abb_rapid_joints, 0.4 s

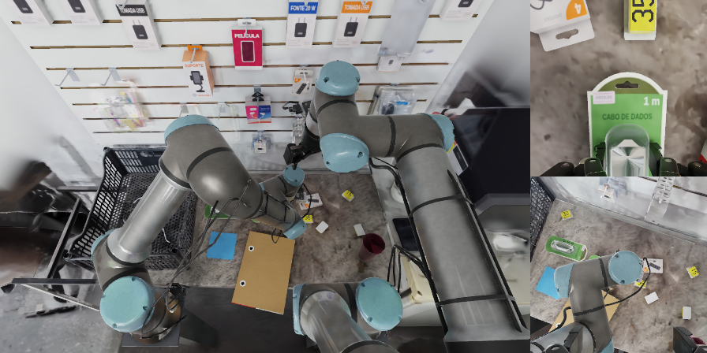R joints 92 -115 112 -94 -88 -196, 340 -151 526, 12 4 -99, 31 -95 0, 88. L joints 32 -43 106 -144 -84 -148, 427 -76 40, 1 18 -98, -100 1 -1, 44. Camera -128 -32 1162, 55 0 -83, 0 -100 0
T_ROB_R: MoveAbsJ [92.0,-114.8,111.7,-93.7,-88.0,-195.9], vmax, fine, tool0;
T_ROB_R: g_MoveTo 87.6;
T_ROB_L: MoveAbsJ [32.2,-43.4,106.2,-144.3,-83.9,-147.8], vmax, fine, tool0;
T_ROB_L: g_MoveTo 44.2;

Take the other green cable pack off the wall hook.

T_ROB_L: MoveAbsJ [32.2,-40.6,105.7,-146.8,-83.9,-147.9], vmax, fine, tool0;
T_ROB_L: g_MoveTo 3.6;
